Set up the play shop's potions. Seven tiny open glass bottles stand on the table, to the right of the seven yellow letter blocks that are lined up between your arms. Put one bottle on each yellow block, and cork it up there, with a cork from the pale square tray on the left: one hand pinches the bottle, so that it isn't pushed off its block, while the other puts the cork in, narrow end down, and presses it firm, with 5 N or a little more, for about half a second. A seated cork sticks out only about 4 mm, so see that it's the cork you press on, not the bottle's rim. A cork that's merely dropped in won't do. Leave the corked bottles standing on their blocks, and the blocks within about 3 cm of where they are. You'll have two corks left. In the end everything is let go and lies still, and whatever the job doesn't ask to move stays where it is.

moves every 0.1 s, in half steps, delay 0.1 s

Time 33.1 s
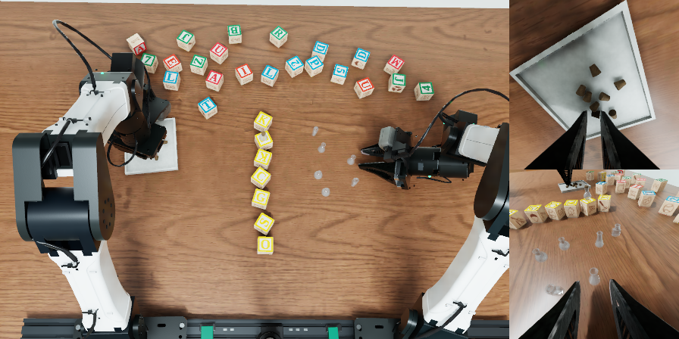C570 R559712336412542520523501597034 L445716340501600498593498464018

L502508500
L502506500
hold
hold
hold
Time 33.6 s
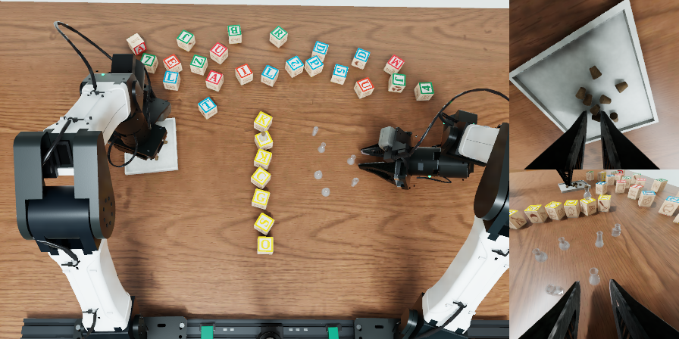C570 R559712336412542520523501597034 L445717340501600498593498463018

L502502500500504500489
L502502500500502500489
hold
hold
hold
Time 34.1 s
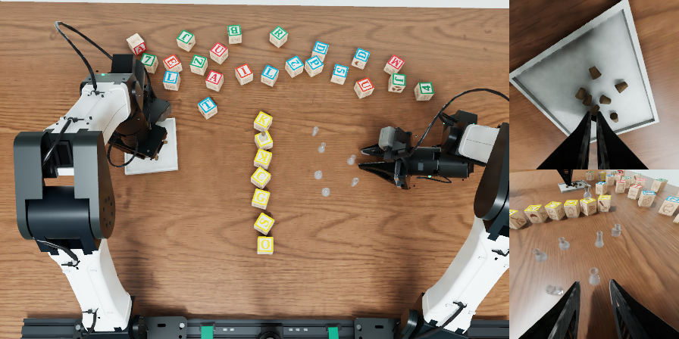C570 R559712336412542520523501597034 L445717340501600498593498462009

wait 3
L501486504504500499500
L502472510508502500500
L502464510510502500500
L502458510512500500500
L496454499506478499500
L491450487500456500500
L484454483500428500500
L477458488506408501500
L479466496511422502500
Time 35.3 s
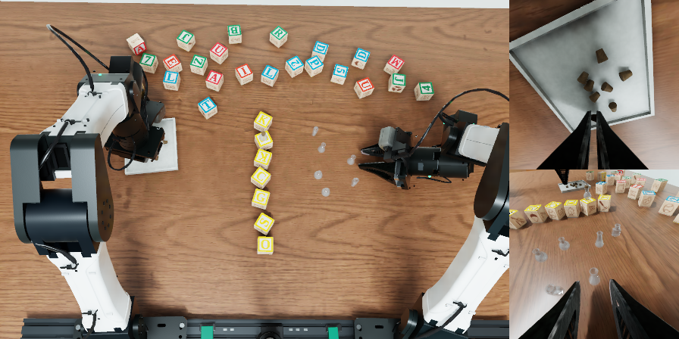C570 R559712336412542520523501597034 L443715336501600495599498486009

L487476497508442500500
L495482503508466500500
L495484507508480500500
L496486509508486500500
L496488509508490500500
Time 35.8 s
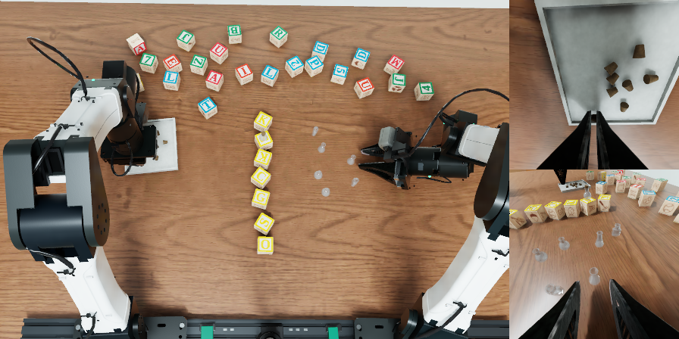C570 R559712336412542520523501597034 L442716334501600495600499507009

L496490509508492500500
L497492507506492501500
L497492505506494501500
L497492505506494501500
L497494505504494499500
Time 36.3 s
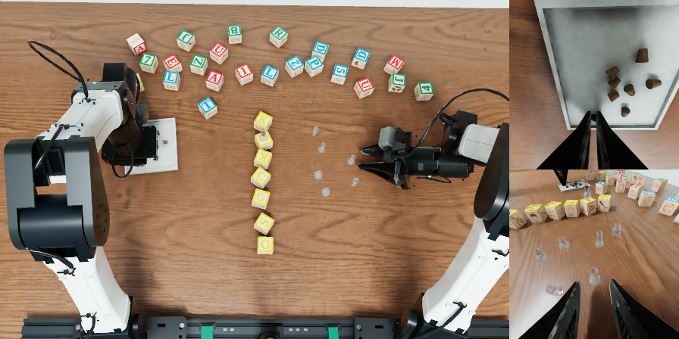C570 R559712336412542520523501597034 L442717334501600497600499508009

L497494505504494499500
L497494505504494499500
L497494505504494499500
L497494505504494499500
L497494505504494499500
L497494505504494499500
L497494505504494499500
L497494505504494499500
L497494505504494499500
L497494505504494499508
L497494505504494499508
L497494505504494499505
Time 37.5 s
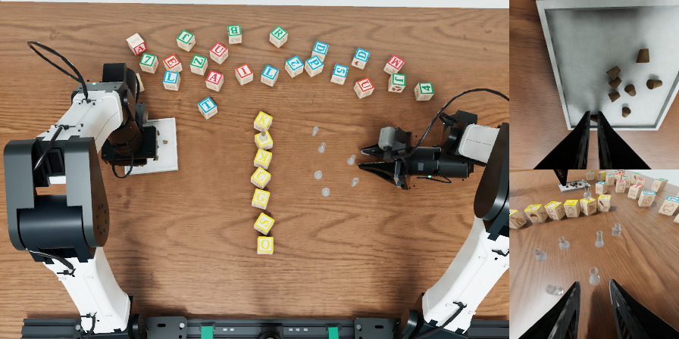C570 R559712336412542520523501597034 L441717334500600497600500508016

L501494504504494499500
L501494504504494499500
L501494504504494499500
L500480510508494498500
L501468514512494500500
L501462514514496499500
L501456514516496499500
L502458512508540498500
L504460511498584498500
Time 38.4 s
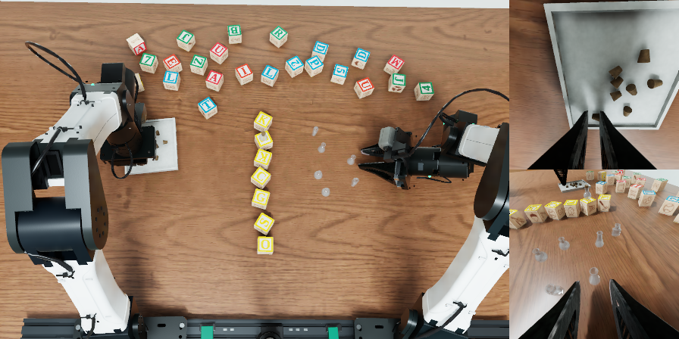C570 R559712336412542520523501597034 L441716334500600499600500506016

L507464513492620502500
L510470527492640502500
L509480523491648506500
L509484516488654513500
L508482517491656516500
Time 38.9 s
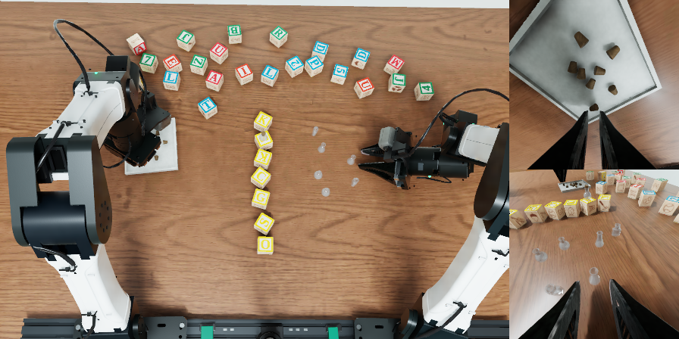C570 R559712336412542520523501597034 L443714334495599489574496433016

L504482520494656520500
L501488514497616517500
L497496505498576513500
L496490499499540506500
L499482504503522504500
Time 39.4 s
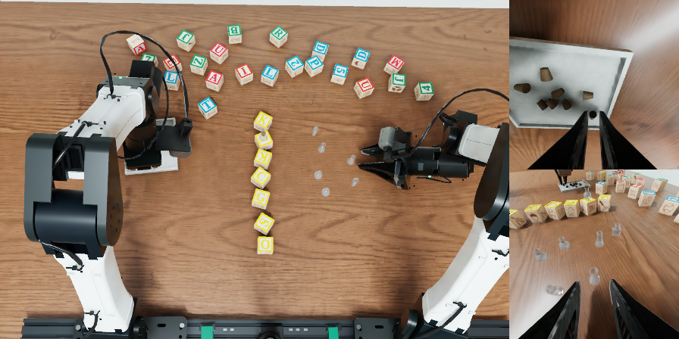C570 R559712336412542520523501597034 L444717334482598491517494402016

L502478510506512501500
L504478509506506501500
L504476509506504501500
L504476509506502501500
L504478509506502501500
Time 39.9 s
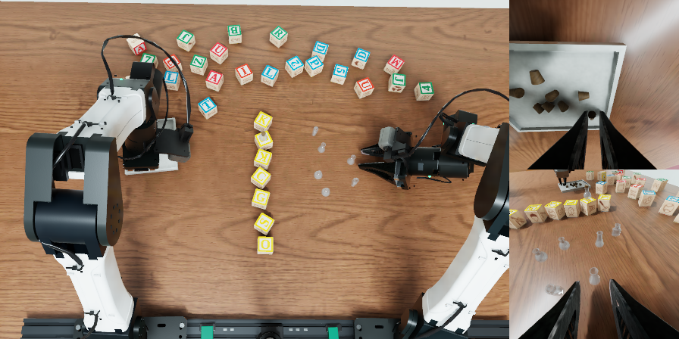C570 R559712336412542520523501597034 L444716334481598492512494401016

L504480509506502501500
L504486507
L501492504
L501496504
L501496504
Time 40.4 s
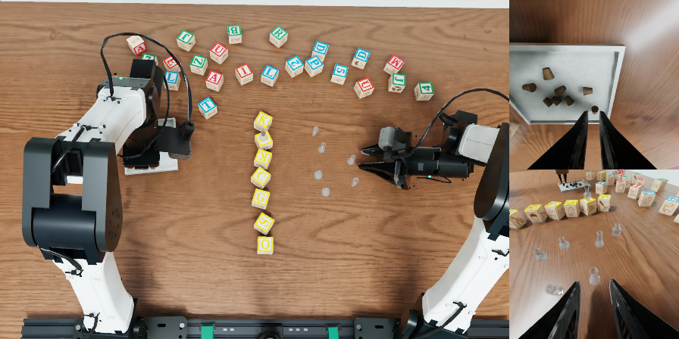C570 R559712336412542520523501597034 L444714335481598494511497401016

L501496504
L501496504
L501498504
L501498504
L501498504
L501498504
L499498504
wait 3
R494508501 L503502495500502500500
R490514502 L507502493500504500500
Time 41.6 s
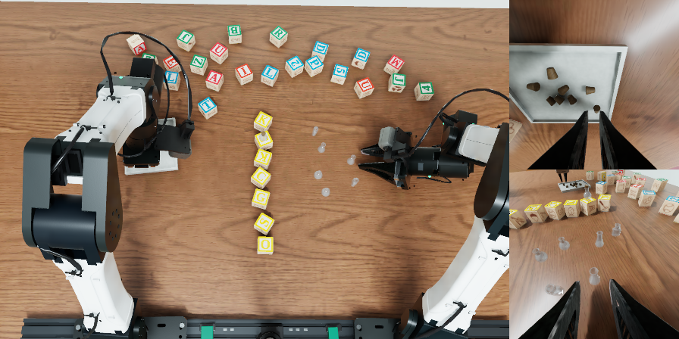C570 R559712336412542520523500597034 L444714336481598495511497401016

R490512500 L506502489
R489512498 L503510487
R488512500 L501520485
R488512500 L501524484
R485510499 L500528480494502499500
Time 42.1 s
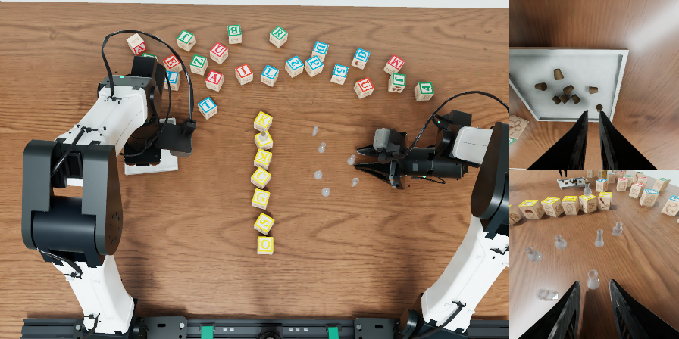C570 R556714337412543520522498598034 L445713337481598498510500400016

R486510501 L500532478492502500500
R488506500 L500532480492502500500
R490504500495502503500 L500530480492502500500
R494502499 L500530478490500500500
R496502499 L499530476490500500500
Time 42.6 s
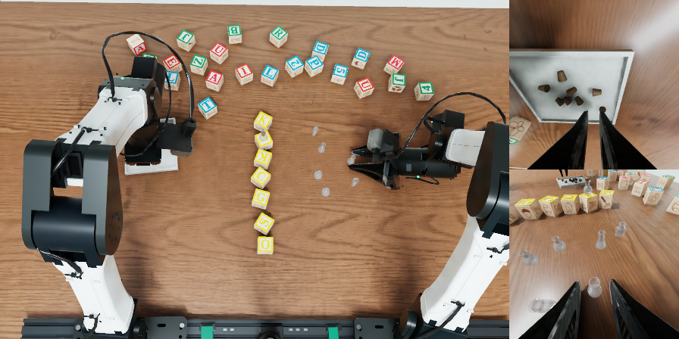C570 R554715337412543520522499598034 L445713338481598499509501400016

L499530476490500500500
L499530476490500500500
L499530476490500500500
L500526480490500500500
L501522485494500499500
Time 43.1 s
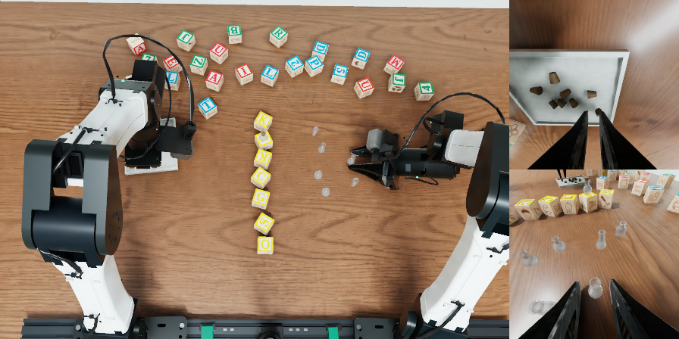C570 R554716337412543520522500597034 L445715336481598497509499400016

L500516490
L501508494
hold
hold
hold
R500498500500500500477 L500506498498500500500
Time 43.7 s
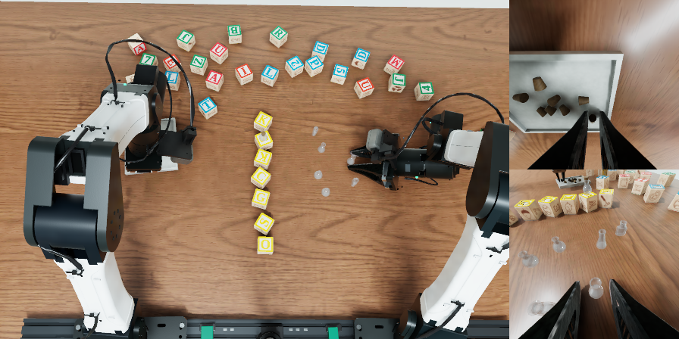C570 R554716337412543520523501597034 L445717334480598495509497400016

R500498500500500500477 L499512496496500501500
R500498500500500500488 L499512496
L500510498
R500492500 L499510496496500501491
R500486500 L499510496496500501491
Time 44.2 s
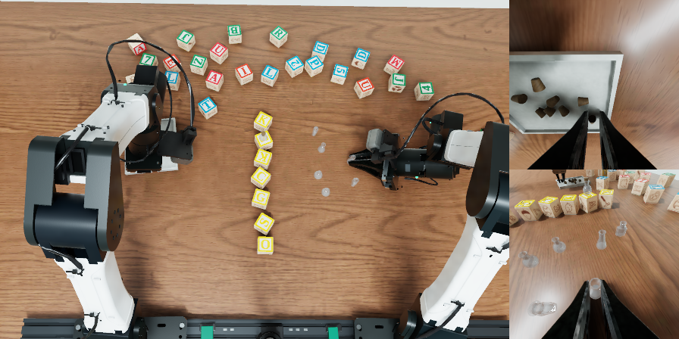C570 R554716337412542520523501597014 L445717335480598496509498400010

R500476502502500500507 L501510494
R500466502 L501510494
R501466506 L501510494
R502468510508500498500 L501500496
R502472510508500498500 L502494498498500498500
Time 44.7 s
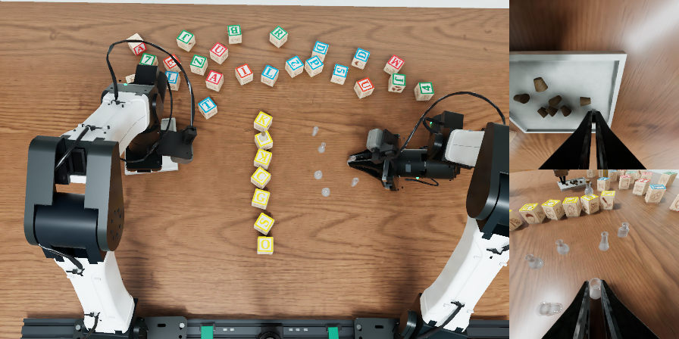C570 R554714336411542519523503597014 L445717335480598496509498400007

R502476508506500499500 L502488502
R502476510506500499500 L502486502
R502476510506500499500 L501482504
R502478510508500498500 L502476510
R502486508 L503470514506500499500
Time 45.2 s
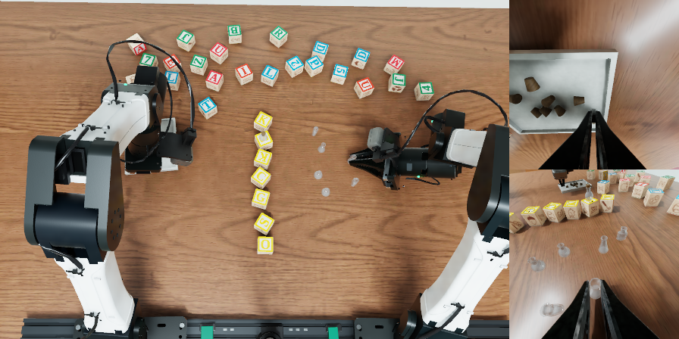C570 R554712337412542520523502597014 L445717333480598493509494401007

R501494506 L504468518508500498500
L502468520510500498500
L502470522510500498500
L502470522510500498500
L502470522510500498500
L502470522510500498500
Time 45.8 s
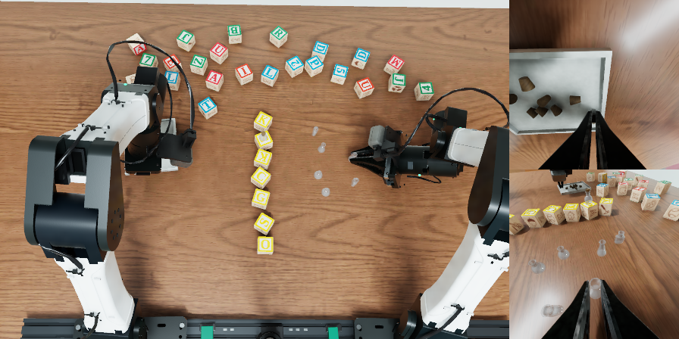C570 R554711337412542520523501597014 L445717333480598492509494401007

L502472520510500498500
L502478512508500498500
L502482508
L501490504
L502496502
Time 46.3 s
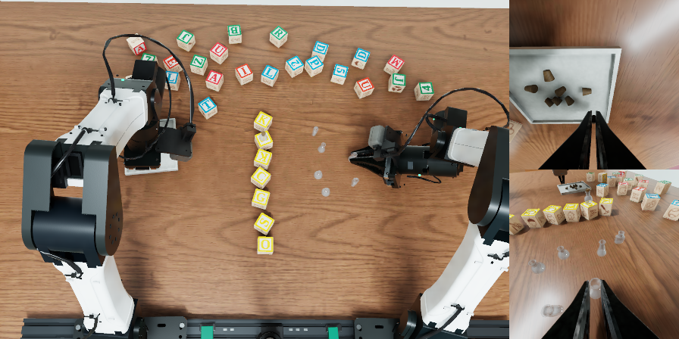C570 R554711337412542520523501597014 L445713335480598496509498400007

hold
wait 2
R500490500 L500482500501500496500
R500480500 L502466500500500492500
R487464497500498500500 L529446500504502471500
R472450493502494500500 L553438499508502449500
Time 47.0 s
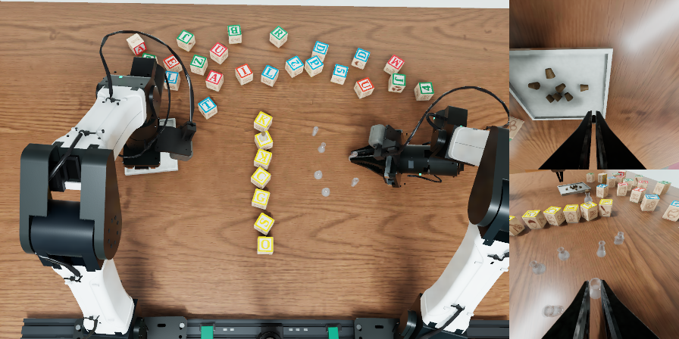C570 R553710337412542520523501597014 L447709334485599495508496400007

R442458485502488500500 L580452492508502429500
R422476477500486500500 L600468488507502417500
R407494466496484501500 L616482480504504409500
R407506454486486501500 L622490467499504406500
R408510451484488499500 L625490464497506405500
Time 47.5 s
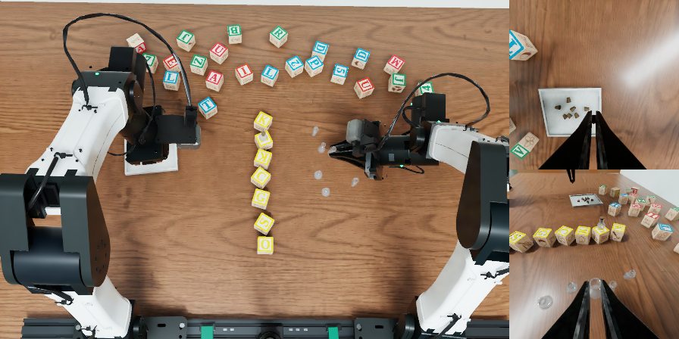C570 R537703335410541511510494599014 L464700333531595502506501400007

R411510453484488499500 L625484464497506405500
R413512455485488497500 L623478465498504402500
R415514456485490495500 L623474461496504403500
R429518461484494493500 L622474459493504407500
R442520467484498493500 L620476457489504415500
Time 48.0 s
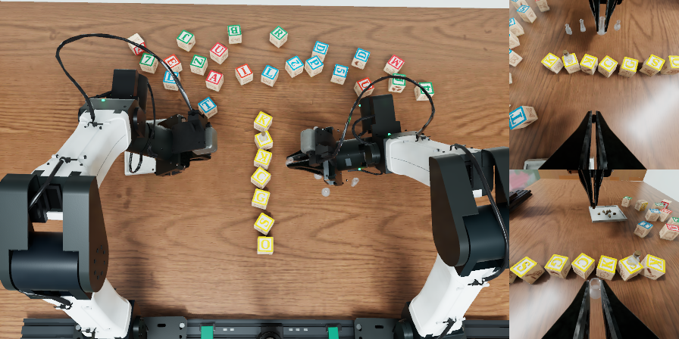C570 R516702329408539498496495600014 L485697332577564507503507400007

R467524478486502493500 L597486456479504437500
R484526483488504492500 L572498455469502459500
R495528487490506492500 L546508466471500477500
R500530488490506492500 L531518471473498487500
R503532487490506492500 L517524474476498493500
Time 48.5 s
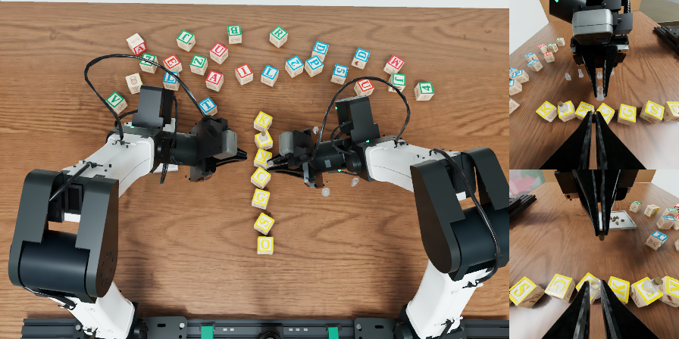C570 R509702328408539497495497600014 L500693330591542505502508400007

R508530488492504491500 L507526474479498496500
R509530486492504491500 L503526475481500498500
R509530486492504491500 L503524477483500497500
R509530486492504491500 L504524479485500497500
R508524490494502493500 L503524477485500497500
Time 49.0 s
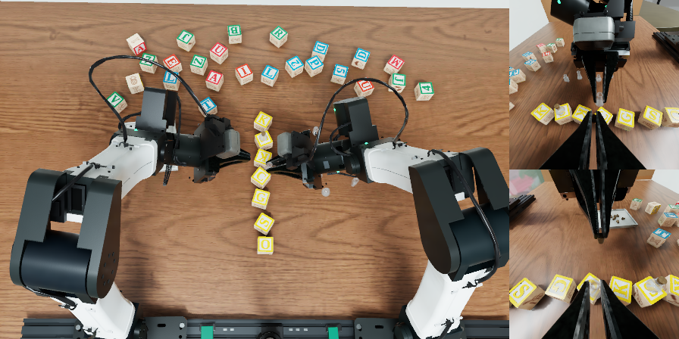C570 R510703327409541497496499600014 L501694329591541505504504400007

R505518495497502495500 L502520481487502498500
R503512495 L502516489489502498500
R501510496 L501512494494500499500
R500506498 L500506498
hold
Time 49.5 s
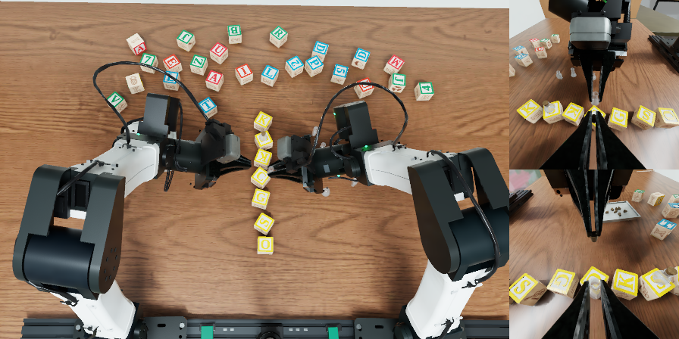C570 R510705326410543497497501600014 L501696327591540502503498400007

hold
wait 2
R492502500 L500502500
R482504500 L502504502
R485504497 L502504500
R487506497 L502508500
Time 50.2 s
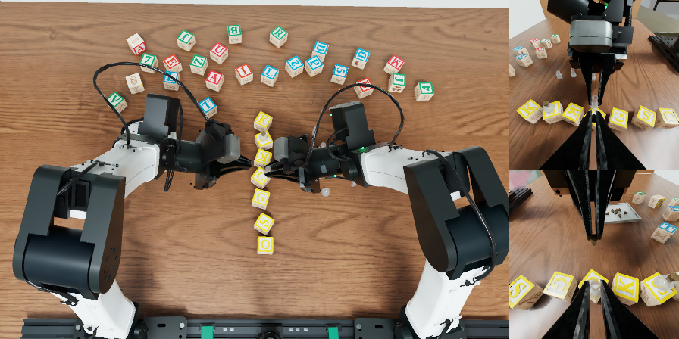C570 R508706326409542497496499600014 L501696327592540502503499400007

R490506500 L502510500
R488506500 L502508500
R489510498 L502508498
R492512500 L502510500
R496512499 L502510500
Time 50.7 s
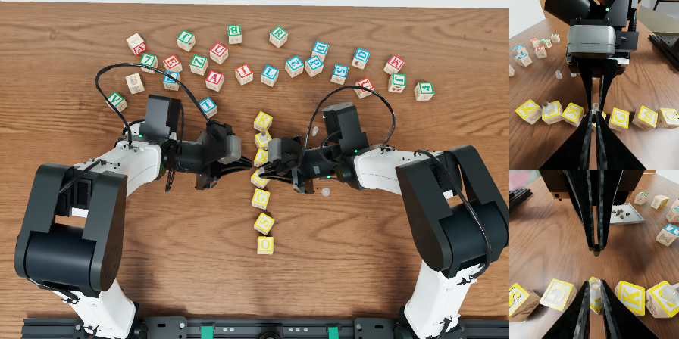C570 R505707326409542497496499600014 L502697327592540503503499400007

R500512500 L502512500
R502508500 L502510498
R502506500 L502510500
L502508498
L502506500
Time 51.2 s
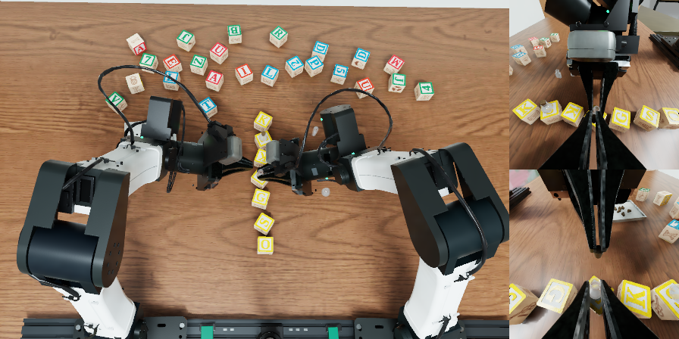C570 R505708326410543497496500600014 L502699327592540502503498400007

L500504500
L500504500
L500504500
L500504500
L500504500
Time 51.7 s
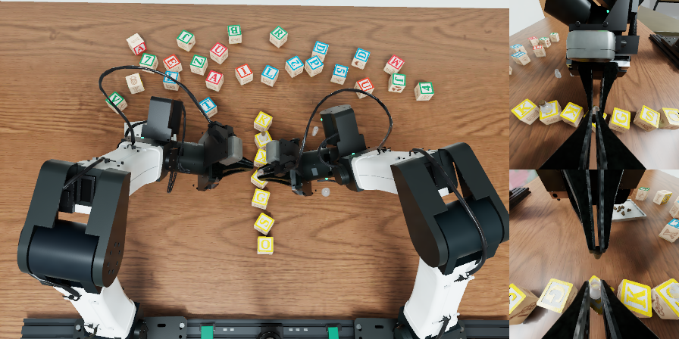C570 R505708326410543497497500600014 L502699327592540502503498400007

L500504500
hold
L506504501
L512506500
L516506499
L516508499
L514508499
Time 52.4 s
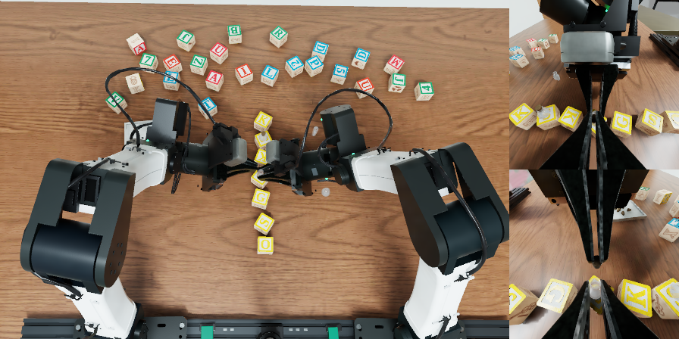C570 R505708326410543497497501600014 L505699327592539502502500400007

L510508500
L508506500
L506504501
L504504501
hold
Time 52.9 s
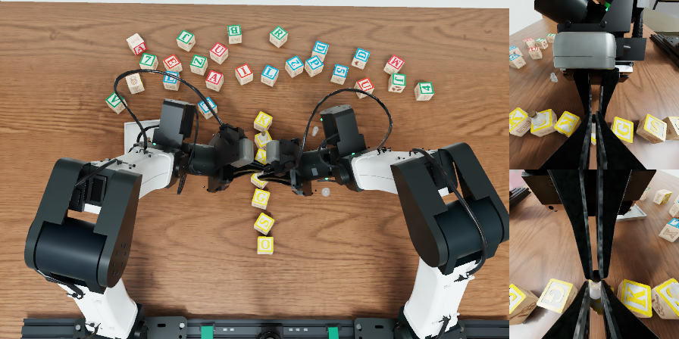C570 R505708326410543497497501600014 L507700326592540502503498400007

hold
hold
hold
L498504500496498501500
L498506500492498502500
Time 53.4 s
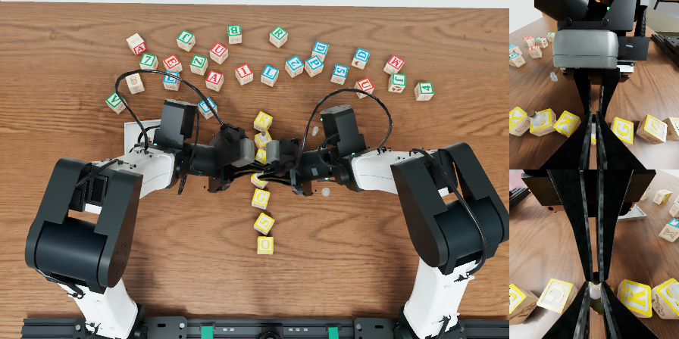C570 R505708326410543497497501600014 L507700327592540502503498400007

L500508500492498502500
L500506500
L500504500
L498506500
L498508500496500501500
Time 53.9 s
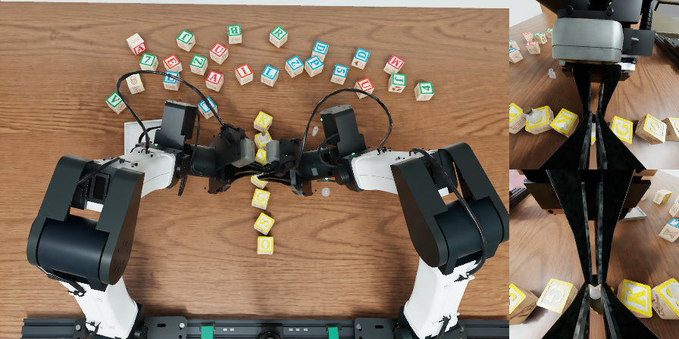C570 R505708326410543497497501600014 L507702326591541502504495400007

L498510498
L498506500
L498504500
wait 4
L500502500498500500508
L500500502500500500508
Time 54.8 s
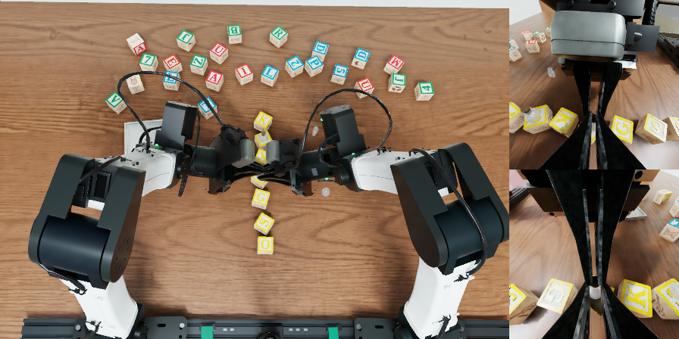C570 R505708326410543497497501600014 L507702326591540501504493400010

L498500502500500500505
L499502506
L499500504
L501500504
L501492506504498501500
L500482508508498500500
L502480510514500499500
L506480511520502500500
L506480509520500500500
L505480505516502499500
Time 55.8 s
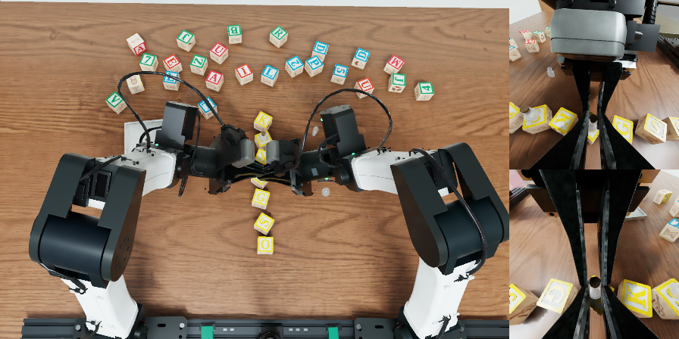C570 R505708326410543497497500600014 L507703327591541502504496400015

L504478499512502498500
L504478499511502496500
L504478499511502496500
L504478499509502496500
L504478499507502496500
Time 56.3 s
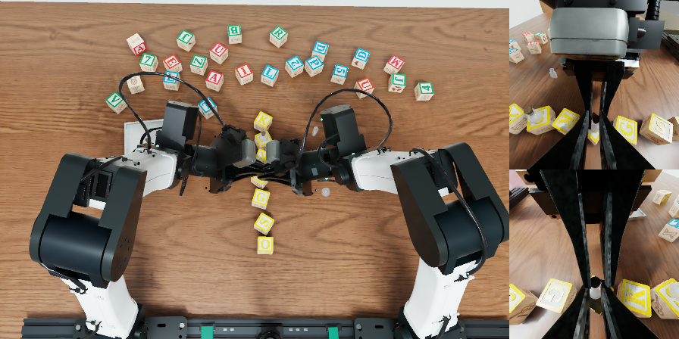C570 R505708326410543497497500600014 L507703327591541503504497400015

L504478499507502496500
L502484498505502497500
L501494496
L501502494
L501502494
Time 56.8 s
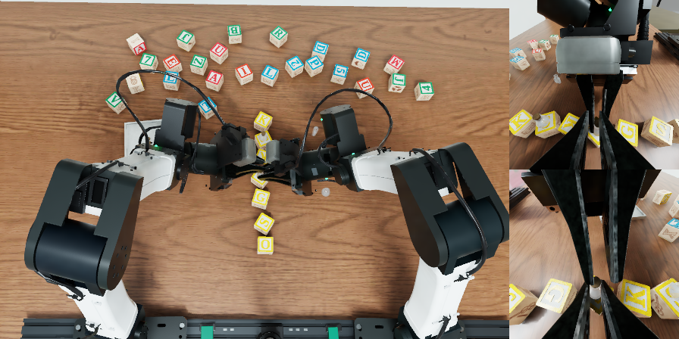C570 R505708326410543497497500600014 L508700327591540504504501400015

L501502496
hold
hold
hold
hold
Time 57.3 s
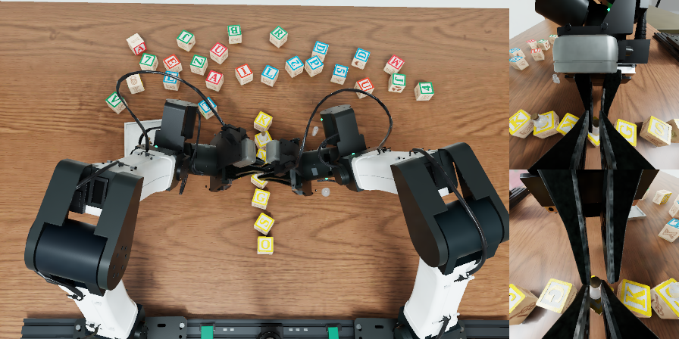C570 R505708326410543497497500600014 L508700327592540504504501400015

hold
hold
L502504498498500500485
L503506495498500500485
L501512496496500501500
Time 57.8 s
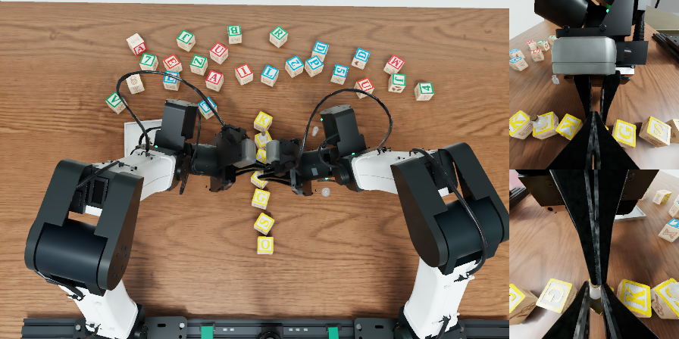C570 R505708326410543497497500600014 L508699327592539503503502400000

L499520496492500502500
L497524496490498502500
L497526495490498502500
L497526495491498504500
L496528493489498504500
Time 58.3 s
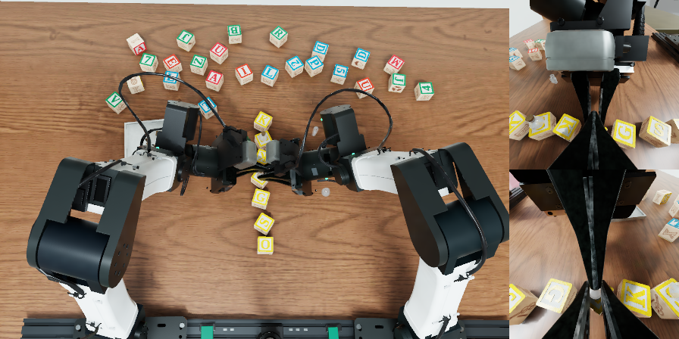C570 R505708326410543497497500600014 L508701326592540503503501400000

L494532493489498504500
L492536491487496507500
L490544492486494511500
L486552493485492515500
L484560493485490517500
L482568493484488522500
L480568494484488522500
L478570494484488524500
L480568494484488524500
L480568494484488522500
L481568496484488522500
L480568494484488522500
L480568494484488522500
L480568494484488522500
L480568494484488522500
L480568494484488522500
L480568494484488524500
L480568494484488522500
L487546497489492515500
L494522499493496506500
L496498503500498502500
L499474506506498499500
L500464508510498498500
L500454508514498497500
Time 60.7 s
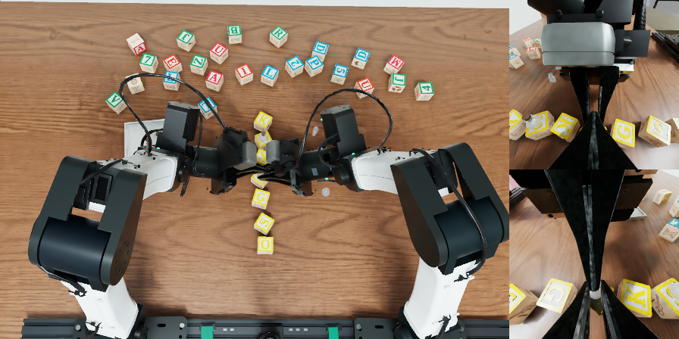C570 R505708326410543497497501600014 L508700326592539503502501400000

R500498502 L500450508514498497500
L500450508514498497500
R498494502502500502518 L481458506510498498500
R498492502502500502518 L464468503
R497476505507500503510 L454476503500498500500
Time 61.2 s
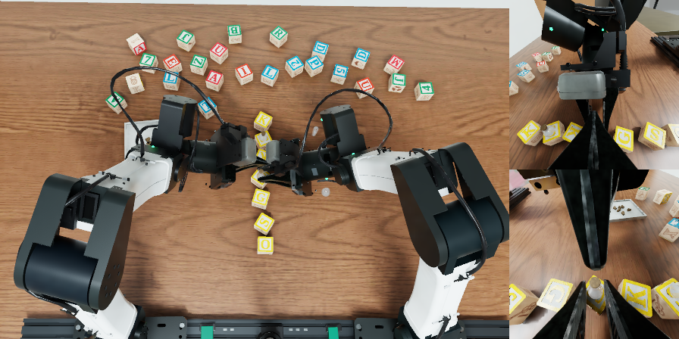C570 R505708326410543497497501600031 L507693325592538504502505400000

R496460509511500504500 L449476510502498502500
R497444507516500507500 L438474517501498506500
R497428507520500508500 L425472523502496510500
R498426502520500508500 L414482538509490523517
R499432496520500506500 L412498547513486536517
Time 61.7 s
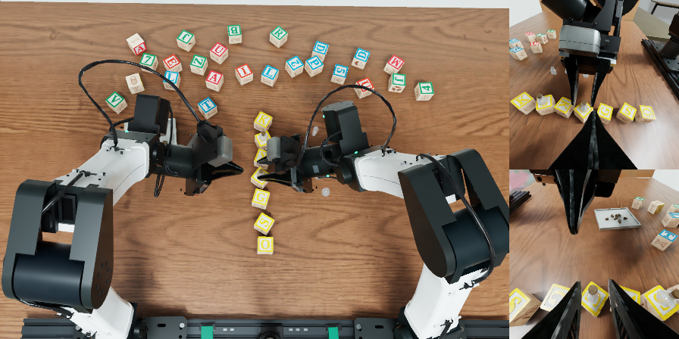C570 R505701327409541500497494600031 L494692323590543501506490401005

R515454495509500504500 L408516551513482553511
R532470498500500502500 L405526554509478564500
R561480500494500499500 L401528557504474569500
R581474508496498499500 L397528556498470572500
R599464516509502504506 L391528555492466573500
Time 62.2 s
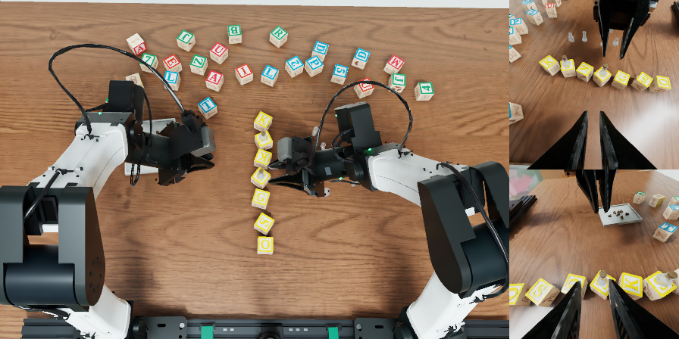C570 R515702322411545495500511599031 L480698329570570509518495402016

R607462523522506508506 L386528554486464572500
R624474516526514509500 L385530554484462571500
R631478512532518508500 L382540551480460571500
R636486505532522506500 L379546545474458571500
R638494494529522502500 L378542543472458571500
